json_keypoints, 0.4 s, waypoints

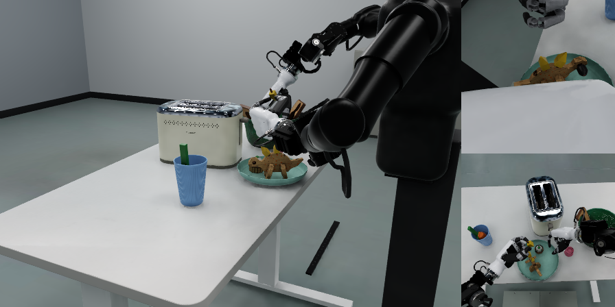R 367 -40 87, -44 65 -62, 90 30 -32, 30, tips -45 121 184, -47 172 203, -49 123 148, -68 130 137, -88 137 128. L 350 45 188, 18 -78 60, 95 -2 -31, 12, tips 37 117 189, 39 167 199, 43 125 148, 65 130 141, 85 134 133. Camera -102 1095 403, 46 -83 -31, -88 -48 0
{"right": {"points": [419.2, -119.0, 161.3, 344.1, -48.0, 95.3, 389.3, -32.8, 79.3], "thumb": [-44.9, 121.4, 184.0], "index": [-46.9, 172.5, 202.8], "middle": [-49.1, 123.2, 148.2], "ring": [-68.2, 129.7, 137.5], "little": [-87.5, 136.7, 127.9]}, "left": {"points": [328.5, 138.7, 115.6, 365.4, 45.0, 182.8, 335.2, 45.7, 192.8], "thumb": [36.6, 117.3, 188.7], "index": [39.1, 167.0, 199.3], "middle": [43.4, 125.2, 147.9], "ring": [64.7, 130.3, 140.7], "little": [85.5, 134.3, 133.1]}}

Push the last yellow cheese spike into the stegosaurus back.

{"right": {"points": [444.9, -118.8, 189.7, 371.6, -50.1, 118.3, 422.9, -31.7, 105.4], "thumb": [-44.9, 122.2, 183.7], "index": [-46.9, 172.2, 202.8]}, "left": {"points": [332.2, 102.1, 133.2, 386.4, 47.7, 226.0, 369.0, 50.4, 235.6], "index": [39.1, 167.1, 199.3]}}
